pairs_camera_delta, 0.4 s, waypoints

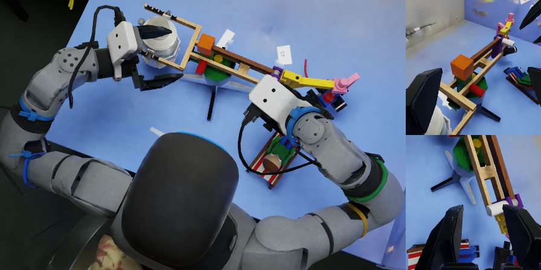R 115 -68 815, -36 -44 82, 62 -77 -14, 37. L -55 -140 791, 94 -19 29, 26 94 -23, 79. Camera 1008, 0 -22 -98

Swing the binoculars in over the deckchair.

R: position x=+51 y=+38 z=+35 rotation rx=+4.7 ry=+12.9 rz=+5.7 grip=+1 | L: position x=+58 y=+59 z=+21 rotation rx=+1.0 ry=+12.6 rz=+5.3 grip=+1
